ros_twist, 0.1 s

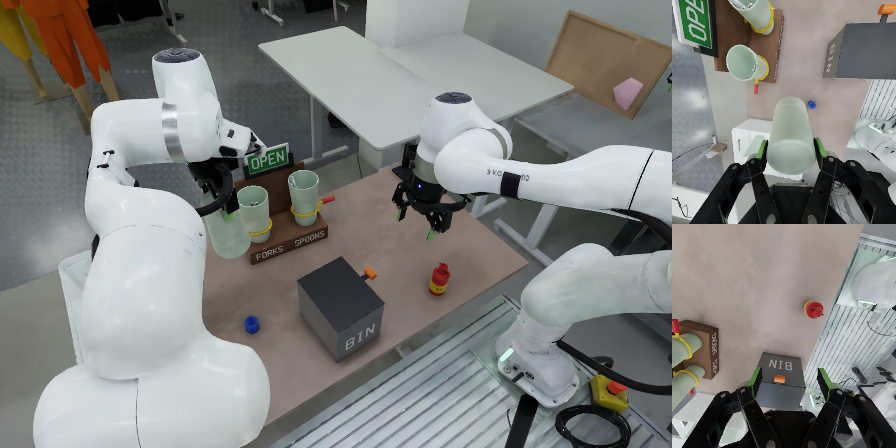R 301 -205 245, -2 13 -99, -97 -22 -1, 83. L 499 199 364, 7 -2 -100, -98 -17 -7, 70. Camera -182 337 982, 59 -38 -72, -54 -84 1

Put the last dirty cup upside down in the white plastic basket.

right_twist: {linear: {x: -0.039, y: 0.004, z: -0.076}, angular: {x: -0.50, y: -0.13, z: 0.16}}
right_gripper: {position: 0.083}
left_twist: {linear: {x: 0.049, y: 0.137, z: -0.025}, angular: {x: 0.13, y: -0.01, z: 0.10}}
left_gripper: {position: 0.029}
